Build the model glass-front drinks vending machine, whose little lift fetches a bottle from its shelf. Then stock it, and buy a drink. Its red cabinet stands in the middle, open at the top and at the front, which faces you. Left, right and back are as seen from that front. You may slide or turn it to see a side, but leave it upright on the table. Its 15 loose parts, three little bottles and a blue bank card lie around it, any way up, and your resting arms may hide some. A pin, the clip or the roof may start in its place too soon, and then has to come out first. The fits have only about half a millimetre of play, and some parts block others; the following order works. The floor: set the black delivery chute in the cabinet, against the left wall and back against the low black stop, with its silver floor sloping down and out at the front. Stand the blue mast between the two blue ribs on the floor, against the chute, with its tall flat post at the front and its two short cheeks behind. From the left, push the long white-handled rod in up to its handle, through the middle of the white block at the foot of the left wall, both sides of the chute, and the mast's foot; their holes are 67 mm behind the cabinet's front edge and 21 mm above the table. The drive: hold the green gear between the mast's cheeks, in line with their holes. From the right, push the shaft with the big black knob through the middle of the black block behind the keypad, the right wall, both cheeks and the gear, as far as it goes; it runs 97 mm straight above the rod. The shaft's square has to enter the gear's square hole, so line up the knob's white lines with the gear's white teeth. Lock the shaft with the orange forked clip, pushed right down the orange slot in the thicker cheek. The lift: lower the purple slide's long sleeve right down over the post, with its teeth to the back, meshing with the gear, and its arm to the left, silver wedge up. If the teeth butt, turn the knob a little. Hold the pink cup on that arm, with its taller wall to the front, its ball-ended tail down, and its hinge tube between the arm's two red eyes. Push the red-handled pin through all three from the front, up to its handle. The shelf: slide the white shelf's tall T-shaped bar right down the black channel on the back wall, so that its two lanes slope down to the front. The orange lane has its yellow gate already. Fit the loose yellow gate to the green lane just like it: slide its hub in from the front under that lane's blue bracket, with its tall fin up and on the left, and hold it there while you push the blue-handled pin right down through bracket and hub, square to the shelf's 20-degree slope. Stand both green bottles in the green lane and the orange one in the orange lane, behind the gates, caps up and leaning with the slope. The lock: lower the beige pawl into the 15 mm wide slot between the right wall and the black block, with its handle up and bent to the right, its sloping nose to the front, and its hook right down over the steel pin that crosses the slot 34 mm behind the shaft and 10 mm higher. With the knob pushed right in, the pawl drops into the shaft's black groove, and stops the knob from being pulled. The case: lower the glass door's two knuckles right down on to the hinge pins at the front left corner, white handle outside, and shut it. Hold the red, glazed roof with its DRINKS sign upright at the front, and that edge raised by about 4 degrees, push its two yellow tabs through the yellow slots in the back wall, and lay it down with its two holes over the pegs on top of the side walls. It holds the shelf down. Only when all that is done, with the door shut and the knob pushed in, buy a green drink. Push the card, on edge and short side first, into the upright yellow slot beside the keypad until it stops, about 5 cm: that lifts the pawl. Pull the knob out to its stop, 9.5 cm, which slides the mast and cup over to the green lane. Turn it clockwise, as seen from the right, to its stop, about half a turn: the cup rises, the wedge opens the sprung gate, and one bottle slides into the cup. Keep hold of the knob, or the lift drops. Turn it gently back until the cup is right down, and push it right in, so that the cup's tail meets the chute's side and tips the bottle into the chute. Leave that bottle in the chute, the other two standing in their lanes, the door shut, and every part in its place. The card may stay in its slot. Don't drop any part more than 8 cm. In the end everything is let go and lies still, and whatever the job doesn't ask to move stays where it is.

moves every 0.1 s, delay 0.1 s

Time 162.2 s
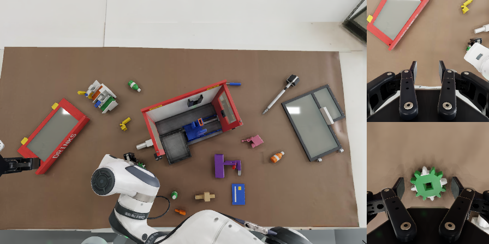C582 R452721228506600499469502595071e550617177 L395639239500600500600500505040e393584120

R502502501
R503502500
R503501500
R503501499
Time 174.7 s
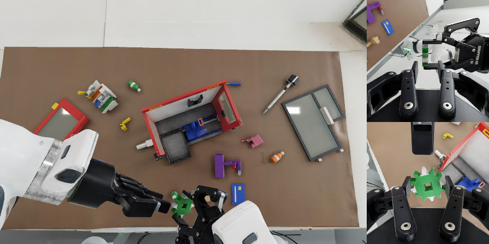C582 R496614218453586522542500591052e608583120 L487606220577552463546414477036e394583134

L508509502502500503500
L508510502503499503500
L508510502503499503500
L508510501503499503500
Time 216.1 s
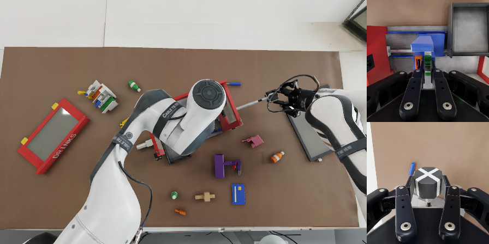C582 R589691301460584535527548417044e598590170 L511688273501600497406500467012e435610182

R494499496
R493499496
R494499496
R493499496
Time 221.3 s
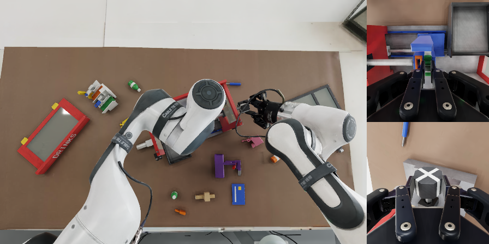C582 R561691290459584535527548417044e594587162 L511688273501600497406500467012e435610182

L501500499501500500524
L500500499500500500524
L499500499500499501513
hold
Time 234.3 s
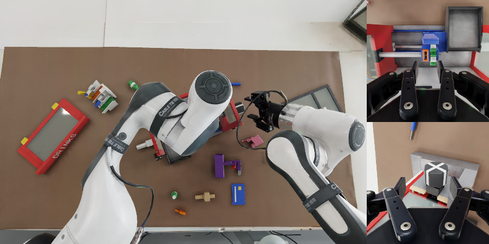C582 R558681288462584538527550418067e597585155 L511676274501600497406500466035e435610181

R505500486
R505499487
R505499487
R505499487
R504498487
R504498487
R504498488
R504498488
R504498488
R504498488
R504498488
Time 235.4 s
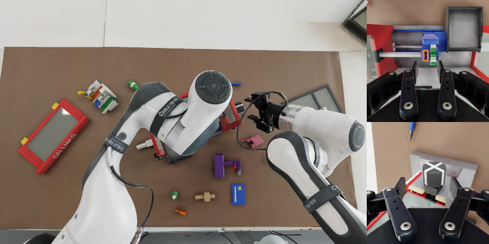C582 R558682287462584538527549418067e597584154 L511676274501600497406500466035e435610181

R504498488
R503497490
R502497493
R501498496
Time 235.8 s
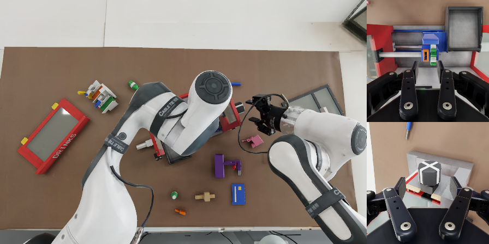C582 R559681284462585537528549417067e598584153 L511676274501600497406500466035e435610181

hold
hold
hold
hold
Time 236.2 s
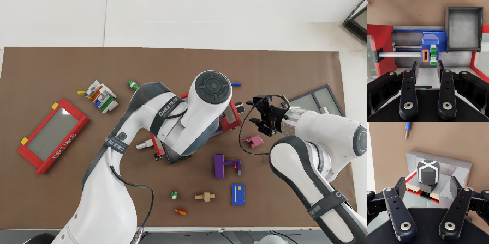C582 R560681284462585537528549417067e598584152 L511676274501600497406500466035e435610181

hold
R504491492501494498500 L494488498500496500500
R509482483502489496500 L487477496500491500500
R515469471504481494493 L477460493500484500500
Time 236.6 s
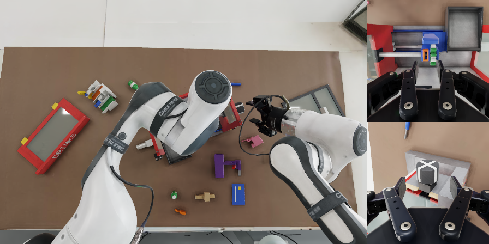C582 R560681283463585536530548418067e599583150 L510676274501600497406500465035e435609181

R519459462506474492493 L468446489500478501500
R520453448509466490488 L454438483500469501500
R519451439510461489495 L444437479501462501500
R512459432511457488491 L434446474500455501500
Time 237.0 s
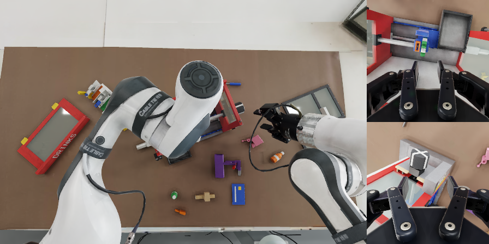C582 R565669273462588530555547431058e604582139 L502662273501600498415500447035e431604178

R504466429512454488500 L427457470499451501500
R493479429512453489492 L423469466499449501500
R484489430512453489495 L422478465499448501500
R472501431512453490493 L422485464499448501500
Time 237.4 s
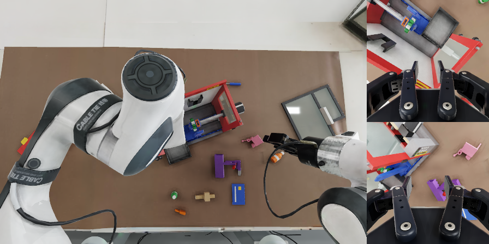C582 R567659252463590521585542468050e611583121 L484647269501600499449500414035e421594168

R464509432513452490500 L422490464499448501500
R456518435512454491493 L422494466500448502500
R452524437512456492500 L421497467501448502500
R449529441511459494493 L421499468502448503500
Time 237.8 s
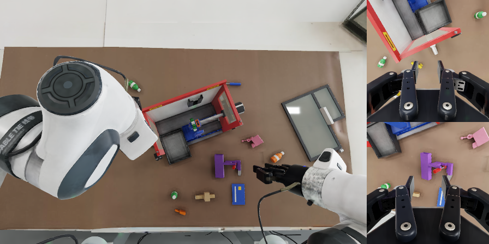C582 R557662231466593514594532515042e617587110 L463642261502600497499497400035e409587157

R448532445511460495500 L421501469502448503500
R446536452511463496495 L421502470503448503500
R445538456511465497500 L422504471503448503500
R443540459510468497495 L422504471503449503500
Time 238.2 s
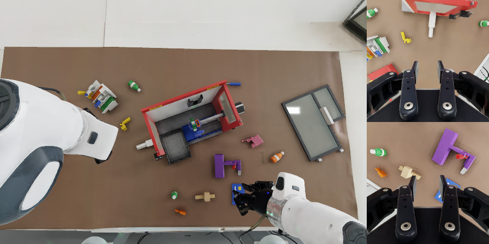C582 R542673213470595509583521552036e622589106 L441640254501600496549496413035e399584145

R442541461509469497500 L423505472503449502500
R440543464508470497495 L424504472503449503504
R438546467507471497500 L424504472503448503500
R435549469506472497500 L428503472503451503505
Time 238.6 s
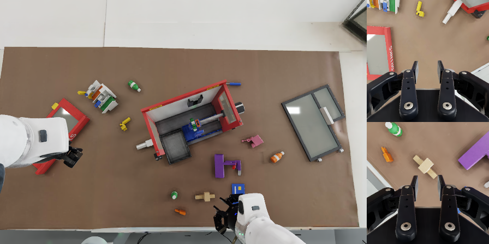C582 R528685199473596510565511575031e622588110 L420640248502600497586497448037e392583135

R434551471505473498500 L433502473503454503500
R436549473504476498500 L442501475502461503500
R439548476503478498500 L449500477502466503500
R445540480502481498500 L465502482501477503500
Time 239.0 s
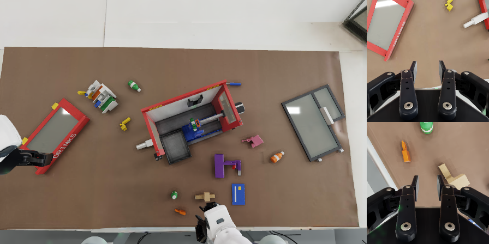C582 R513699189475596509545503589030e613583121 L402638243503600498599497490040e389584126

R448533485502483499500 L478504485501486503500
R459520493501488500500 L488505488501492503500
R469511499500492501500 L492506490500495504500
R478504503500495502500 L492505490500496504500
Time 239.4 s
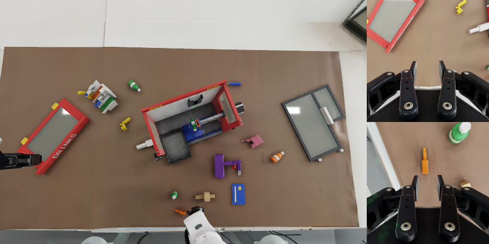C582 R503709183477597508532500595030e601582129 L397638242503600499600497503040e389584123

R482499504500497502500 L492505491501496504500
R484498504501497503500 L492505491501496504500
R485498503500497502500 L492505491501497503500
R485499503500498502500 L493504491501497503500
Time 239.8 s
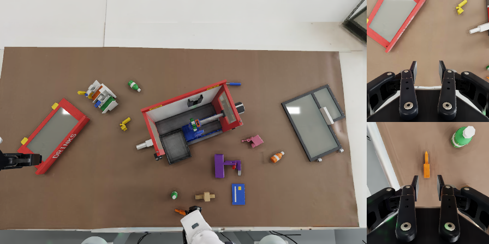C582 R502710183477597508531500595030e599582131 L397638242503600499600497503040e389584123

R486499503500498502500 L493504491501497503500
R486499503500498502500 L493504491501497503500
R486499503500498502500 L493504491501497503500
R486499503500498502500 L493504491501497503500
R486499503500498502500 L494504492501497503500
R487500502500498502500 L497502494
R490502502 L499501497
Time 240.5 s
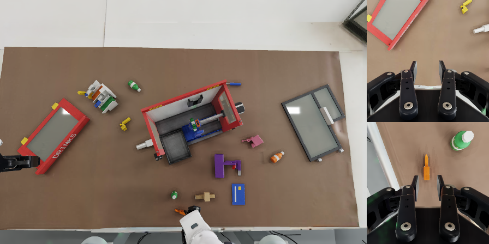C582 R500709183476597508530500595030e599582131 L395639240501600499600499506040e388584122

R493503501
R496502501
R497501501 L501501502
R498500501 L501501502
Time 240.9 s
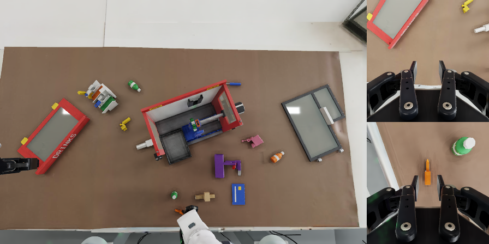C582 R498710184476597508529500596030e597582132 L394639239500600499600500506040e388585121

L502501502
L501500502
hold
hold
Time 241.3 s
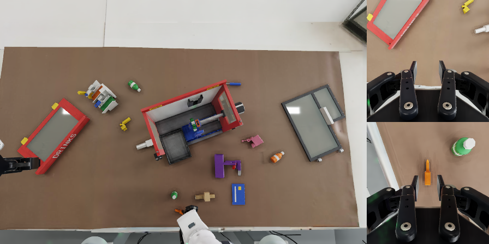C582 R498710184476597508529500596030e597582132 L395639239500600499600500506040e388585121

hold
hold
hold
hold
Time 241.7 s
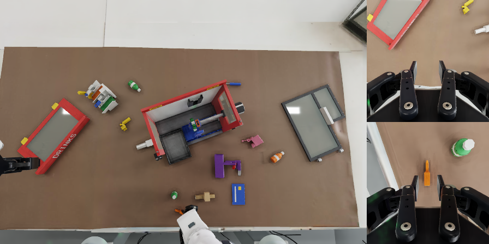C582 R498710184475597508529500596030e597582132 L395639239500600500600500506040e388585121

hold
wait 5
R500503499
R499506499
R499508499
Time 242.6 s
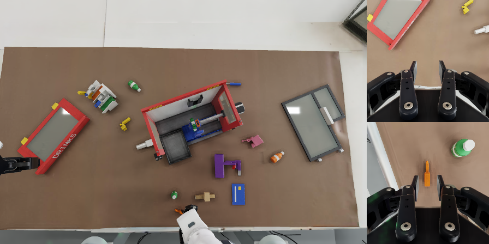C582 R498710184475597507529500596030e597582133 L395639239500600500600500506040e388585121

R500510499
R500511499
R500510499
R500510499
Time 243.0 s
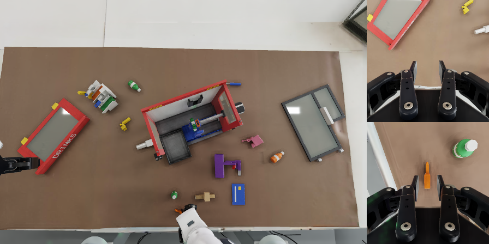C582 R497712184475597507529500596030e595582134 L395639239500600500600500506040e388585121

R500510499
R500509499
R500510499
R499510499
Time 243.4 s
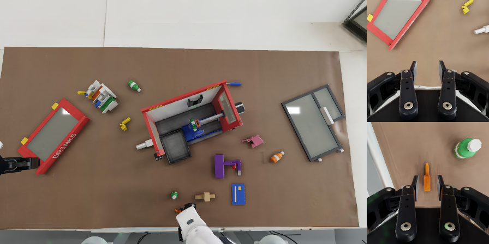C582 R497715184475597507529501596030e592582136 L395639239500600500600500506040e388585121

R499509499
R499509499
R499510499
R498509499
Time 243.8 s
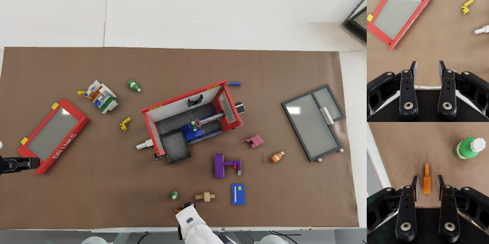C582 R497718184475597507529501596030e590582138 L395639239500600500600500506040e388585121

R498509499
R497510500
R497509500
R497506499
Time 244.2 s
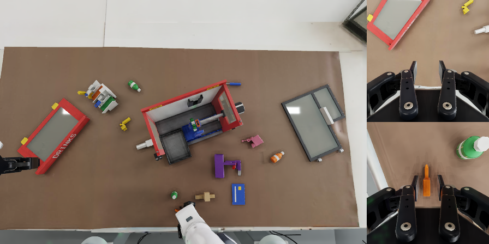C582 R496720185475597507530501596030e588583139 L395639239500600500600500506040e388585121

R498503499
R499501499
hold
hold
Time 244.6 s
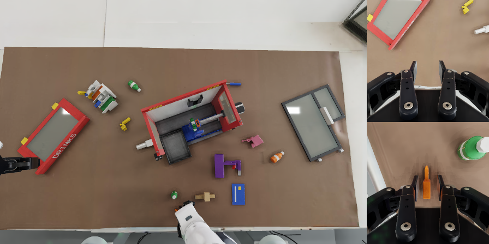C582 R496721185475597507530501595030e587583140 L395639239500600500600500506040e388585121

R499500499501500499470
R499500499501500499470
R500500500501500499470
R500500501500500499486
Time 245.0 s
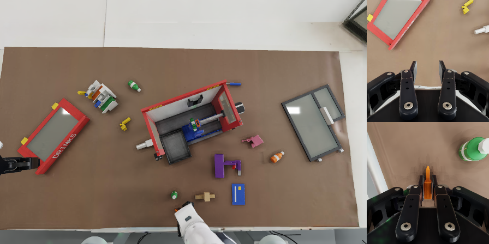C582 R496721184475597507529501596012e587583140 L395639239500600500600500506040e388585121

R500500501500501499490
R501500501500501499490
R501500501500501499490
hold
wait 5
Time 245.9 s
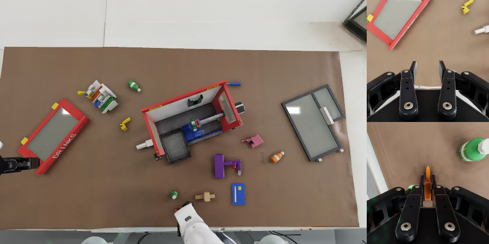C582 R496721184475597507529501596011e587583140 L395639239500600500600500506040e388585121

hold
hold
hold
hold
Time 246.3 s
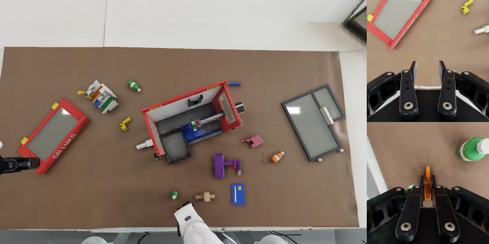C582 R496721185476597507530501595011e587583140 L395639239500600500600500506040e388585121

hold
R500486499 L513495497501508498500
R500472499 L526490495503516497500
R500457504498511505490 L545482491505528495500
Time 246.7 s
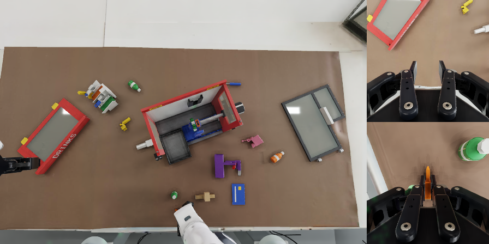C582 R496721184476597506530501596011e588583140 L396639239500600500600500504040e387585120

R501444508497522509490 L559477487507536494500
R504437512494534514490 L572472483508543492495
R507436513492540517490 L579470481509548490495
R508437513489544519490 L583469481509550490494
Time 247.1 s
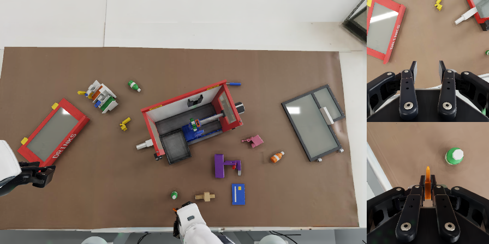C582 R493708188471595509550507586011e594582134 L412632236505600506595497469038e384586117

R510440513488545520490 L583468481509551490500
R511443512486545520490 L583467482509552490500
R511444512485544521490 L584465483508552490500
R511444512483544522490 L584463485508552490500
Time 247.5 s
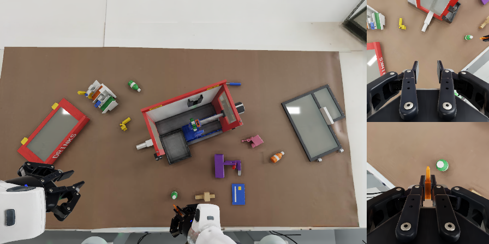C582 R493690194458590514580529553011e604582126 L436623230518598510567495426034e379587116

R510443512482543522490 L585463486508552491500
R510443512480542523490 L586463488508552491500
R509442511479541524490 L588464491508552492500
R507441512478540525490 L586466494508549492500
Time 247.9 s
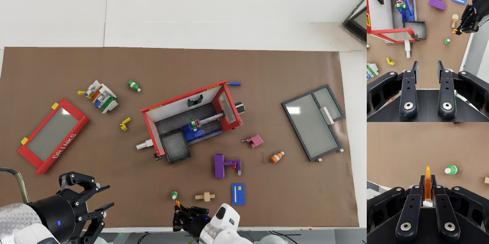C582 R493675200448583519585552507011e611584118 L459613222531595507521501402034e378587121

R505440512477539526490 L583468496507547493500
R504440513476537527490 L573472499505541494500
R503440513475536528490 L563475500504536495500
R504440514473535528490 L543483501502525497500
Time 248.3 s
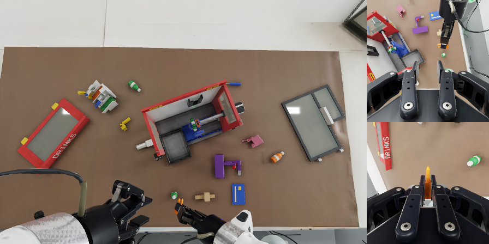C582 R494659206437574525563567461011e616586112 L480605218540592501478510403034e383584129

R504440514472534529490 L527488503500516499500
R504440514471533530490 L515492502498509499500
R504440514471532530490 L509494501497506499500
R504440515470530531490 L508495501497505499500
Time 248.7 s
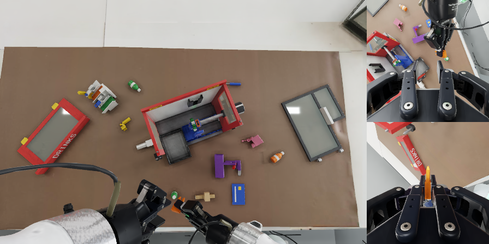C582 R494641212427562530519560423011e617587108 L487602219540591498466513407034e388583134

R505440515470529532490 L509497500497505499500
R505443515471527531490 L509497500497505499500
R506446515472525529490 L509498500497505500500
R506452514476521526490 L509498500497505500500
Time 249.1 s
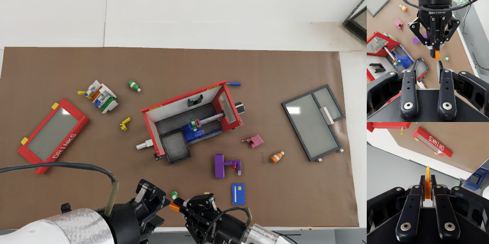C582 R493627216421551534485537408011e617588106 L487602219541591498466513407034e388583134

R507458512480518523490 L509498500497505500500
R507471508487513517490 L510497501497505499500
R507482505493509511490 L510497501498505499500
R508489503497505507490 L509498503498504500500
